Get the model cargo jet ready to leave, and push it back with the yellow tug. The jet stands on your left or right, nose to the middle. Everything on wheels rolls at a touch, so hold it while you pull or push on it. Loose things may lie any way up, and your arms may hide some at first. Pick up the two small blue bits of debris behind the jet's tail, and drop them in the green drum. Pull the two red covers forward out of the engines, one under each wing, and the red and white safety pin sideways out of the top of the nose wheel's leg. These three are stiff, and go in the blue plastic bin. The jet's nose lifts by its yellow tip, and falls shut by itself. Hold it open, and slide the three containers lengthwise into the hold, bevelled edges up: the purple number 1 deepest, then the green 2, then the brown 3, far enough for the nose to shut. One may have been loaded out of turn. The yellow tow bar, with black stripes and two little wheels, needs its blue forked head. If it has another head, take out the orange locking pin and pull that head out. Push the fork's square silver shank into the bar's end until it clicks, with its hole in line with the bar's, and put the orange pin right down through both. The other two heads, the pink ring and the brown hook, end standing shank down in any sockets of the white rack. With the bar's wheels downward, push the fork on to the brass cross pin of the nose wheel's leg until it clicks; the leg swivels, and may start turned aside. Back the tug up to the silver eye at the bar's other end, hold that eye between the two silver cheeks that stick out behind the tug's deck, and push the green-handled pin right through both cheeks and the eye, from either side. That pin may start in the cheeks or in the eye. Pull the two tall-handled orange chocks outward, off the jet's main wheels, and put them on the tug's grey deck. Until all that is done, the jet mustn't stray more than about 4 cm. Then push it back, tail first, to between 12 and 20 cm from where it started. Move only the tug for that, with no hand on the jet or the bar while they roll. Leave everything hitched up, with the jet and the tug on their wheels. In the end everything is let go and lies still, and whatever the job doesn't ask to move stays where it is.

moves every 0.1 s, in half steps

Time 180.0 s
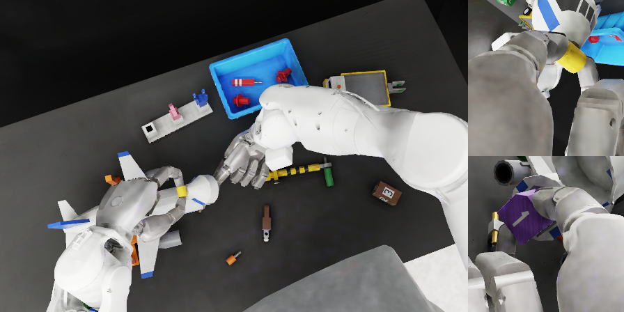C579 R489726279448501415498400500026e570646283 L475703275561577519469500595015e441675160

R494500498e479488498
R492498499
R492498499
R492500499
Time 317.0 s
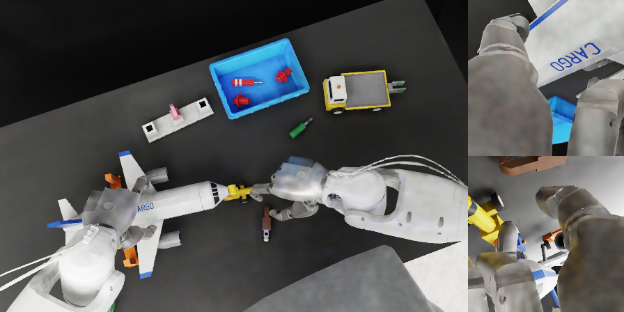C579 R519736274464589473572508431028e629667257 L455720269513599502477501597072e417635177

R537508505506482487500e508462527
R524504506503490493500e504478515
R509498504e502492505
hold
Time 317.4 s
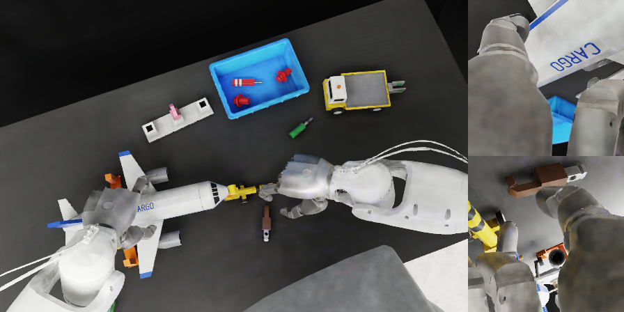C579 R523737275470592473576505435028e629662261 L455720269513599502477501597072e417635177

hold
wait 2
R493500497502496501500e494500504
R479498489504484500500e481498518
R466496479509468499500e465492535
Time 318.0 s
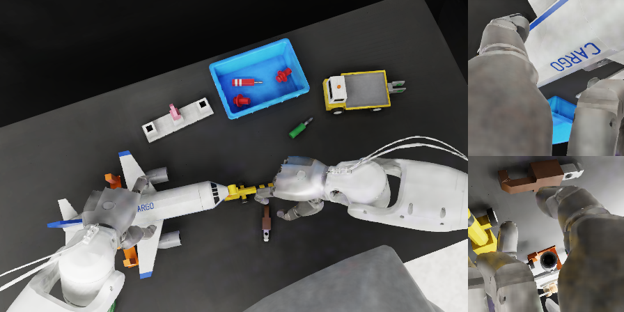C579 R520737272473592472582507443028e626662264 L455720269513599502477501597073e417635177

R462496477513458499500e453484549
R467498481517450496500e443472556
R480502491521448492500e438462558
R496506505523450488500e442454553
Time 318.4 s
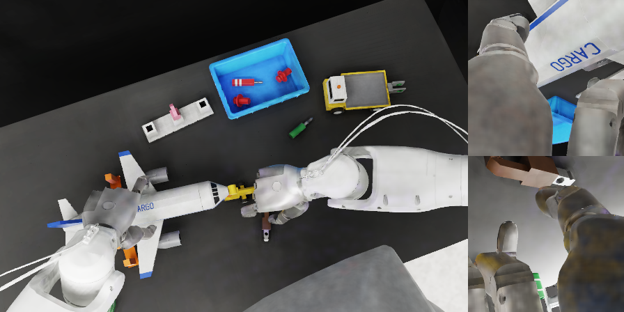C579 R516738269488597477597507478028e615656275 L455720269513599502477501597073e417635177

R508506517522456485500e448452545
R514504523519466486500e460456533
R510500517512480492500e477472518
R503498508505492498500e491490507
